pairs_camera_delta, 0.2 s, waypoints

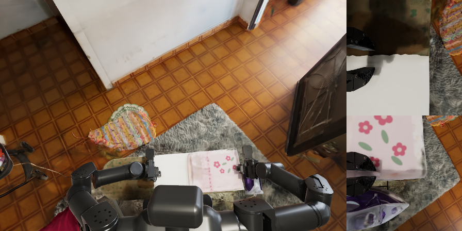R 413 328 1332, 1 21 98, 100 -4 0, 10. L -119 380 1348, 2 39 92, 100 -10 2, 36. Camera 1410, -2 -40 -92

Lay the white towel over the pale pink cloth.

R: position x=+0 y=+0 z=+0 rotation rx=+0.0 ry=-0.1 rz=+0.0 grip=-10 | L: position x=+0 y=+2 z=+5 rotation rx=+0.0 ry=-0.2 rz=+0.0 grip=+1
